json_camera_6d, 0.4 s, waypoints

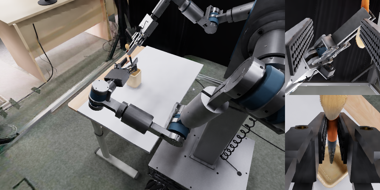R -75 -241 1014, -60 68 42, -34 -69 64, 11. L -58 -179 934, 31 -59 75, -94 -10 31, 51. Camera 856, 0 -68 -73
{"right": {"position": [-0.075, -0.241, 1.014], "rotation": [-0.729, -0.241, -0.640, -0.336, -0.688, 0.643], "gripper": 0.011}, "left": {"position": [-0.058, -0.179, 0.934], "rotation": [0.112, 0.801, 0.588, -0.944, -0.098, 0.314], "gripper": 0.051}}

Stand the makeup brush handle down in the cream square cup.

{"right": {"position": [-0.072, -0.200, 1.059], "rotation": [-0.731, -0.238, -0.640, -0.337, -0.690, 0.641], "gripper": 0.000}, "left": {"position": [-0.058, -0.179, 0.934], "rotation": [0.111, 0.801, 0.588, -0.945, -0.099, 0.313], "gripper": 0.052}}
